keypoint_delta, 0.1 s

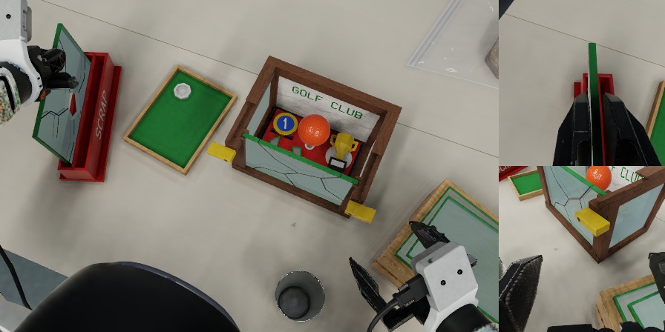R 161 569 119, -45 42 79, 87 0 50, 83. L -261 556 373, 11 64 76, 99 -12 -4, 11. Camera 681, 0 93 36, 100 0 0

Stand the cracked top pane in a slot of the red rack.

R500500500501500500501501500 L499480490520497498483502500
